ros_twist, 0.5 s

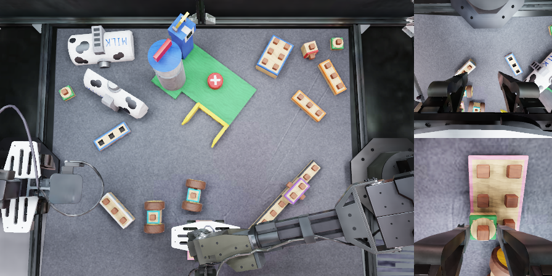R -126 -7 29, 0 0 -100, -1 100 0, 30. L -12 306 201, -1 -4 -100, 100 0 -1, 53. Camera 2 -9 844, 12 0 -99, 0 -100 0

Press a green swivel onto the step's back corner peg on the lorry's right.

right_twist: {linear: {x: -0.002, y: 0.003, z: 0.006}, angular: {x: -0.02, y: 0.00, z: 0.00}}
right_gripper: {position: 0.045}
left_twist: {linear: {x: -0.001, y: 0.000, z: -0.001}, angular: {x: 0.00, y: 0.00, z: 0.00}}
left_gripper: {position: 0.054}
